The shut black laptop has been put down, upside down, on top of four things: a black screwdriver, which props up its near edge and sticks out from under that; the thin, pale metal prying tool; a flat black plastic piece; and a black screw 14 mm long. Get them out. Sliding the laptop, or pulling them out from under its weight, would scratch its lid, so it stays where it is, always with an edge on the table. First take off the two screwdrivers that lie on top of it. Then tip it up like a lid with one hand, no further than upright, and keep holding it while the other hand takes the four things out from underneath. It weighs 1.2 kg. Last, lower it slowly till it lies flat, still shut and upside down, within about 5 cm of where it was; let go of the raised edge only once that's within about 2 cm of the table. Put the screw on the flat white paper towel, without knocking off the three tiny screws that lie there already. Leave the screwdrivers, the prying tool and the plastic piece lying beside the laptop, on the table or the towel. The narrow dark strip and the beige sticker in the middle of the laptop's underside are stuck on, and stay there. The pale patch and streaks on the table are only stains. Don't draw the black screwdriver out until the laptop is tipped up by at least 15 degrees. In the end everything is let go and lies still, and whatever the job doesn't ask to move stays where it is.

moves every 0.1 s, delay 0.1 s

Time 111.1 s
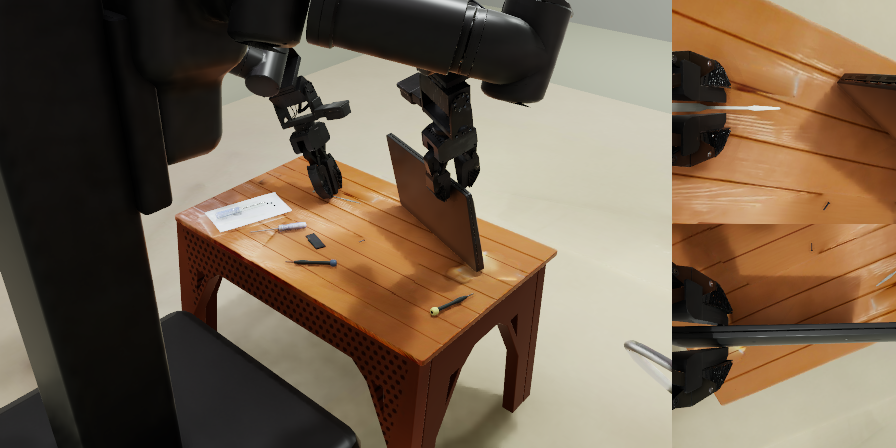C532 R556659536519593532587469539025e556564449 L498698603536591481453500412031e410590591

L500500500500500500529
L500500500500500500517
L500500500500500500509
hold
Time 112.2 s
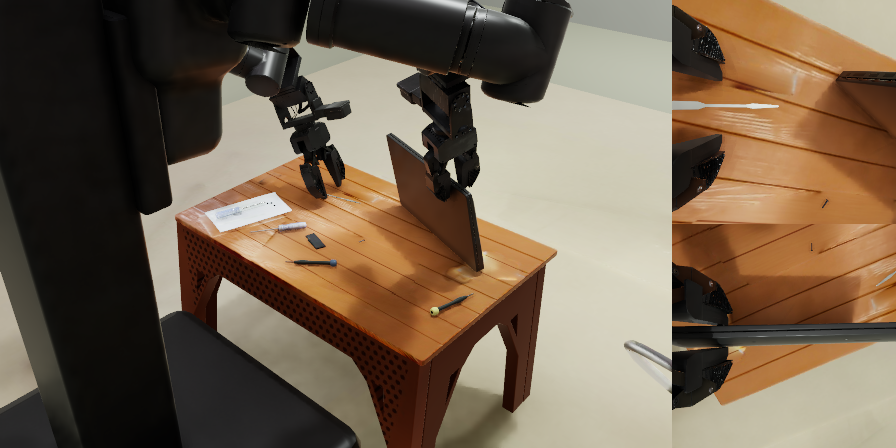C532 R556659536519593532587469539025e556564449 L497696601535592482455500411059e409589591

L507473479500487500500
L511485470500484500500
L505496475498490501500
L506500474498490501500
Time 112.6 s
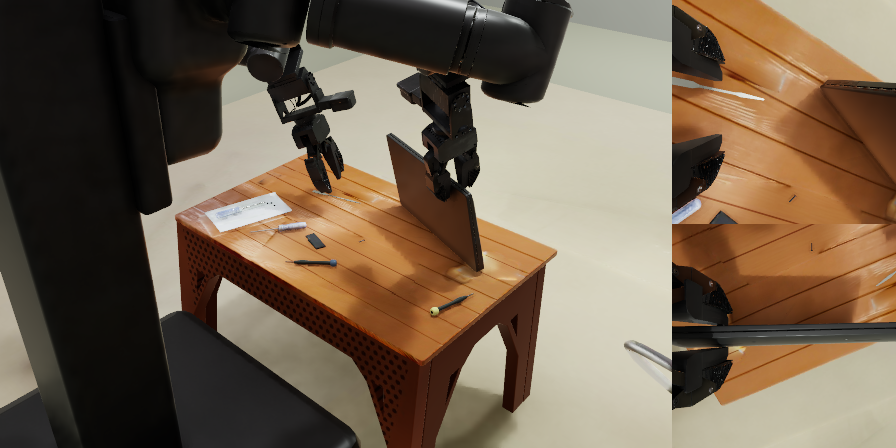C532 R556659536519593532587469539025e556564449 L500689592537592488471499404059e406590590

L509500474500484501500
L508500472498491500500
L507500471498490500500e502522480
L507501474500484501500e504529471
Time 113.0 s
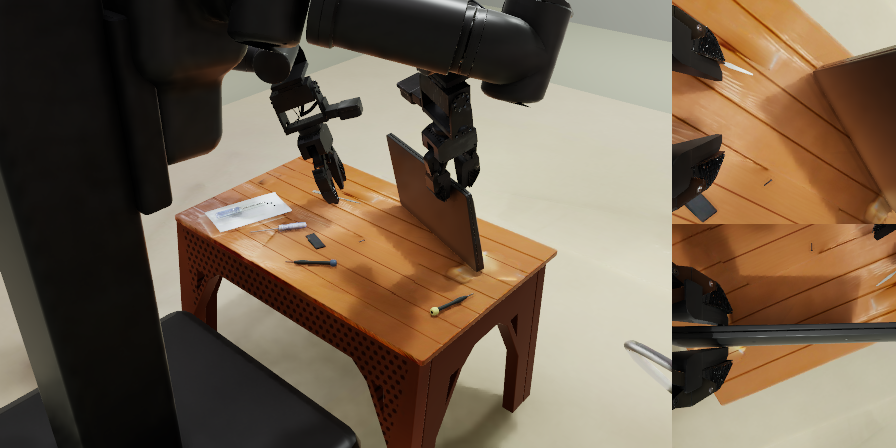C532 R556659536519593532587469539025e556564449 L502689586537593498489502401059e407597584

L508501470497490500500
L507501472497490500500
L507501475500484501500
L506501472498489500500
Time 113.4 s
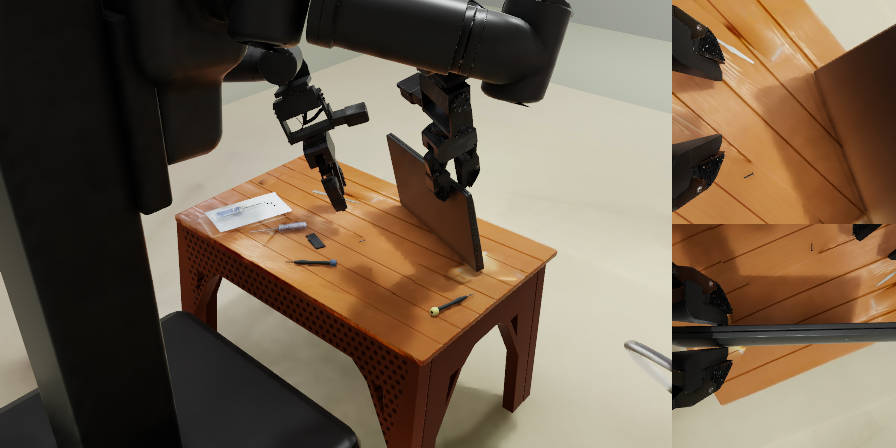C532 R556659536519593532587469539025e556564449 L506690575536593505508502400059e410606574

L506502471497489500500
L507502475500484501500
L507502472497490501500
L504505475497491501500e505506485
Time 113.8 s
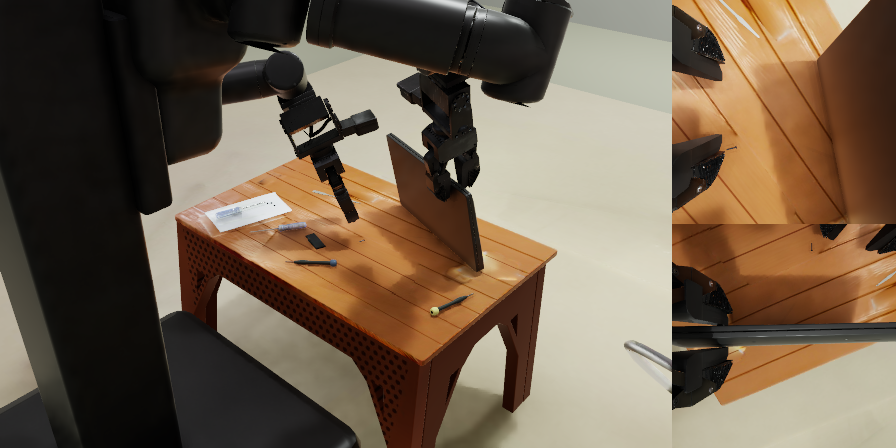C532 R556659536519593532587469539025e556564449 L508691563535594508522500403059e413613561

L505504484500488501500e504504488
L506505477499490501500
L504504482498494500500
L503506490499496500500
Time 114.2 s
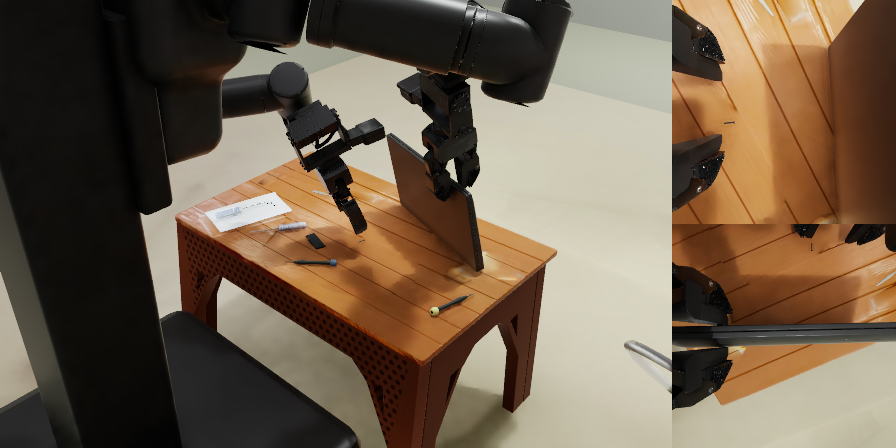C532 R556659536519593532587469539025e556564449 L510692556532594512535500406059e415615555

L503508496500496500500
L504509496e504497505
L502508497499498501500e504496509
L501507501
